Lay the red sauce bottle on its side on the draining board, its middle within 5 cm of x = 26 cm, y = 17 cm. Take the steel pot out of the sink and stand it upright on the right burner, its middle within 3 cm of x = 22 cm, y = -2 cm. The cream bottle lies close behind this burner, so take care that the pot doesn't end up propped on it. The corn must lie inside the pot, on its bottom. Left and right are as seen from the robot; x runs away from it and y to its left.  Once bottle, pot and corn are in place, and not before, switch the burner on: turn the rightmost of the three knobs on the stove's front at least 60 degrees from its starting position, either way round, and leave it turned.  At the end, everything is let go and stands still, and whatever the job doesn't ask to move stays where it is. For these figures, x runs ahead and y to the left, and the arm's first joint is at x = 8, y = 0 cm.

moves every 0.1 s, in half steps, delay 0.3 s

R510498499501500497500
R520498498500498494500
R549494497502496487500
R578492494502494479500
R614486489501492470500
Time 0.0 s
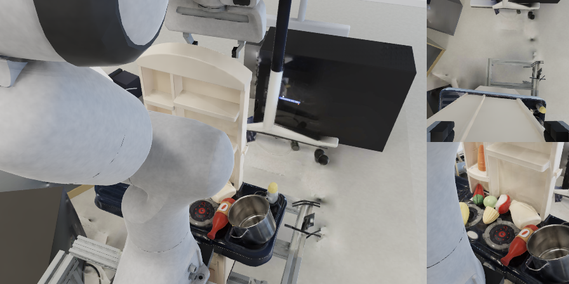C545 R501606425500600500596500473078e466523313

R638482485499488465500
R658478481497486459500
R670478479496482455500
R680478472492478450492
R687482468488474449492
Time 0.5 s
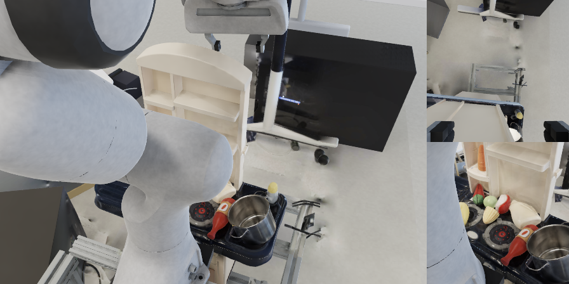C545 R519602423518598502596483477078e464523314

R682490459482466449491
R675498450475462449495
R644516444470454453488
R614534436466450458500
R573556433462446468489
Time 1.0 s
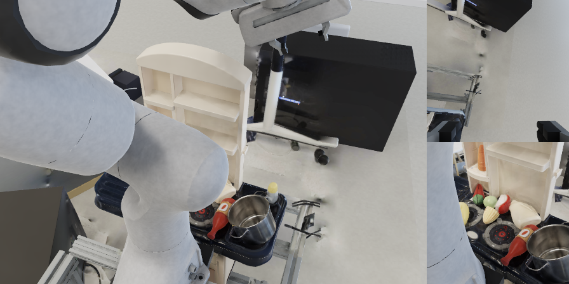C545 R552597415550587504587450494054e460521319

R543570430460442475500
R515578430460440481491
R501582430460440487500
R486586429460438494491
R478588429459438496500
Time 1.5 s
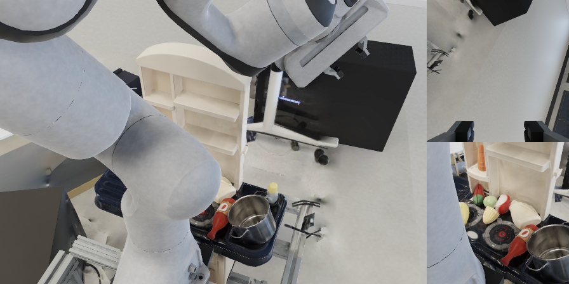C545 R568604403568573506568434533044e460519326

R466588427459434503491
R460590427459434505500
R448592424459430509500
R439594421460428513500
R432590425463428516500
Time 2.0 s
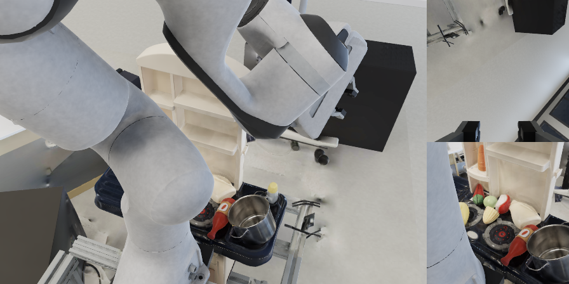C545 R564618390567572515544445571026e461519328

R431586428466430519500
R428580433469434520500
R426576438471436522500
R419574442472436526500
R413574444473436527500
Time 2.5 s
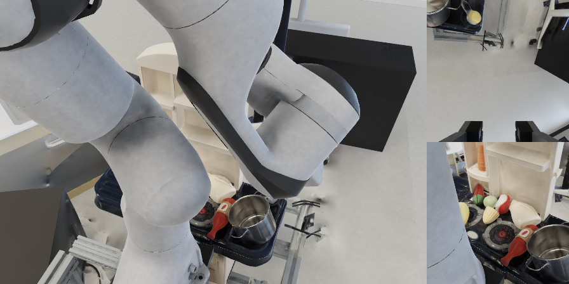C545 R552632377554581525509465593028e465518327

R406574450472434530500
R403574451472432532500
R401574458470430533500
R400574463471430534500
R401574473471430534500
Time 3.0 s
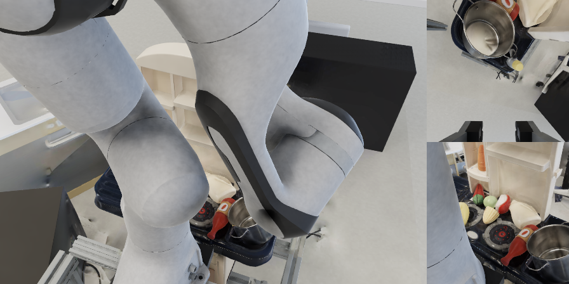C545 R537643369531591528474479594028e474517331

R400574484469430535500
R398580497466430532500
R398584503465430530500
R409580504466436524500
R421578496468444517500
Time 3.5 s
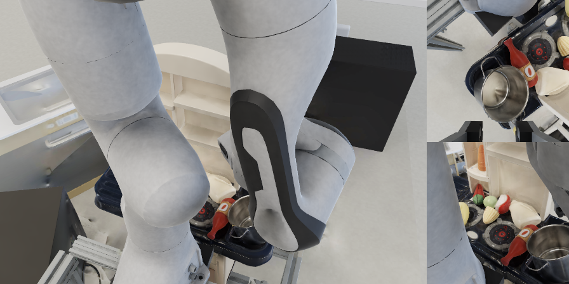C545 R519655365504598520441486580028e488517340

R442562489474458510500
R460548486479470507500
R479530486487484504500
R491518490492490502500
R499510492496496499500
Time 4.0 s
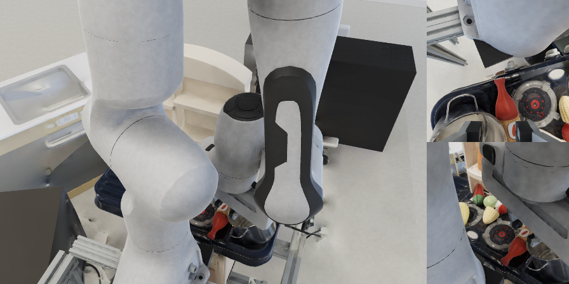C545 R506666366491600503420490559028e501520355

R502506493
R502506493
R502506493
R500506494
R501504496
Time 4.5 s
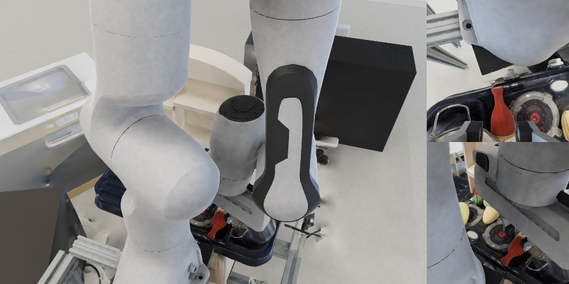C545 R505668366490599501419491557028e503521358

R499504498
hold
hold
hold
hold
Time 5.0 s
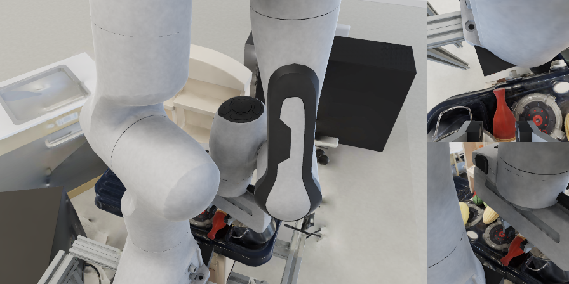C545 R505668365491600500418492557028e503521359

hold
hold
hold
hold
hold
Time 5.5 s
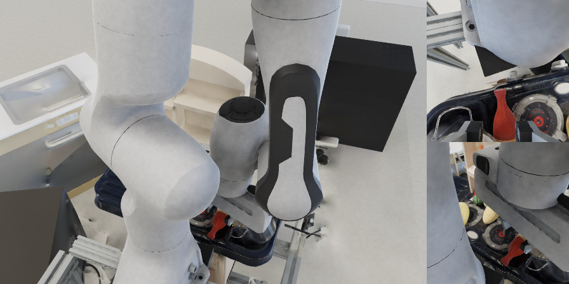C545 R505669365490600500418492557028e504521360

hold
R497500499500498500500
R496502499501496497500
R487512494498490494500
R482520489496484493500
R474532483491476490500
R469540481488472489500
R472544484484476488500e513516548
R479544488481484487500
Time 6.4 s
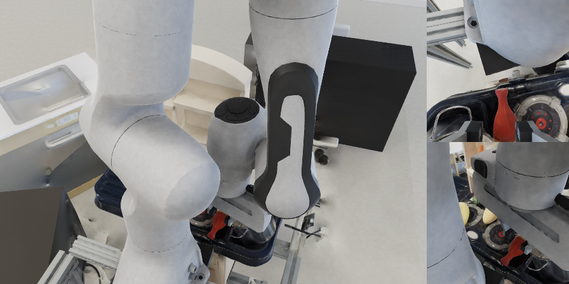C545 R504671365494600498415496553028e504522362

R485538492481492487500
R489534491483496486500
R492528488486498488500
R495524485488500489500
R494518487492502494500
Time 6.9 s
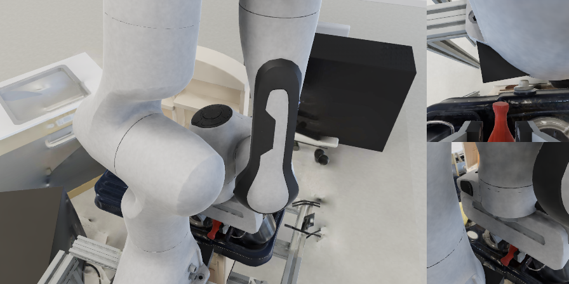C545 R502678364505599489410509543028e505525370

R491512492495504497500
R490508495497506499500
R492504496497506499500
R494502495498506501500e501502504
R496502495498506501500
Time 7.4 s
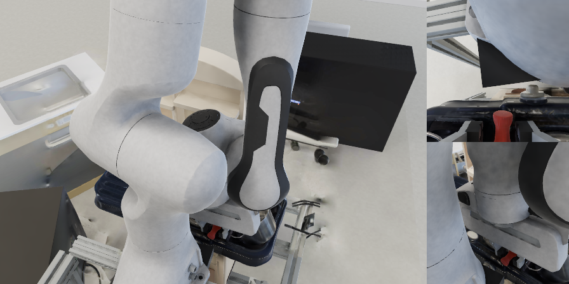C545 R502681363510598485410515541028e506527375

R496502495498506501494
R496502495498504501494
R496500495498502501487
R499500496498502501490
R499500498500502500490
